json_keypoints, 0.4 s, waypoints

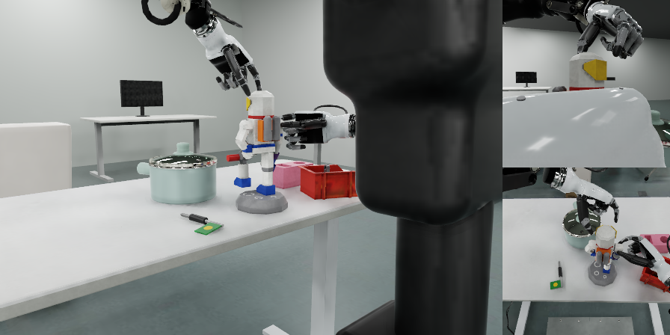R 381 -77 190, 17 93 34, 98 -18 0, 25, tips -67 134 179, -67 174 195, -65 125 142, -84 131 131, -103 137 119. L 406 -26 263, -56 -34 -76, 52 -86 0, 74, tips 37 96 194, 37 198 206, 46 124 155, 66 127 146, 87 134 139. Camera -271 556 254, 75 -64 -18, -65 -76 0
{"right": {"points": [361.1, -188.5, 149.8, 359.0, -73.3, 190.3, 403.7, -81.5, 190.4], "thumb": [-66.9, 133.9, 178.9], "index": [-67.2, 174.4, 195.1], "middle": [-65.3, 125.0, 142.5], "ring": [-83.8, 131.0, 130.5], "little": [-102.5, 137.3, 119.5]}, "left": {"points": [472.8, 15.0, 354.0, 430.2, -66.0, 263.2, 381.5, 14.8, 263.0], "thumb": [37.0, 96.0, 194.4], "index": [37.3, 198.1, 206.1], "middle": [45.5, 124.3, 154.7], "ring": [66.3, 127.3, 145.7], "little": [86.9, 134.1, 139.3]}}

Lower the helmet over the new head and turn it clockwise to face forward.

{"right": {"points": [405.4, -190.9, 149.4, 383.9, -79.5, 190.0, 403.8, -77.5, 190.0], "thumb": [-67.0, 133.4, 179.2], "index": [-67.3, 173.7, 195.1]}, "left": {"points": [476.3, 16.0, 359.8, 436.0, -67.6, 268.6, 384.2, 18.4, 268.0], "thumb": [37.1, 96.8, 194.5], "index": [37.4, 197.9, 206.2], "middle": [45.5, 124.3, 154.6]}}
